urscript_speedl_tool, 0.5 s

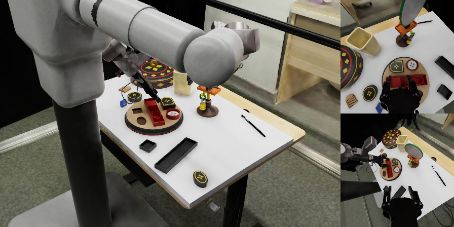R 96 552 1004, -29 78 55, 95 31 7, 61. L -54 700 1185, 57 81 13, 23 -1 -97, 54. Camera 783, 0 55 83, 100 0 0

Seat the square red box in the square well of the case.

speedl(in_tool([0.000, 0.000, 0.000, 0.00, 0.00, 0.00]), a=5) # right
rq_move(33) # right
speedl(in_tool([-0.016, -0.011, -0.014, 0.03, -0.06, -0.01]), a=5) # left
rq_move(58) # left
